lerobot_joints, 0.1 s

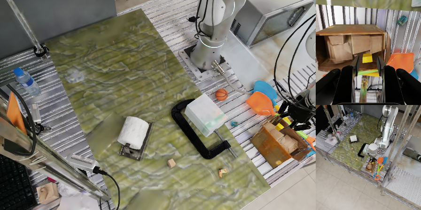R joints 102 -9 -1 121 0 39 -83, 504 -11 171, -1 -1 -100, -100 -6 1, 35. Camera 536 -654 1003, -37 26 -89, 49 87 5
{"j1.pos": 101.8, "j2.pos": -9.2, "j3.pos": -0.6, "j4.pos": 121.4, "j5.pos": -0.3, "j6.pos": 38.7, "j7.pos": -83.2, "grip.pos": 38}

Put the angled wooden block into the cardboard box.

{"j1.pos": 101.2, "j2.pos": -7.8, "j3.pos": -1.3, "j4.pos": 120.9, "j5.pos": -1.0, "j6.pos": 37.7, "j7.pos": -82.6, "grip.pos": 38}
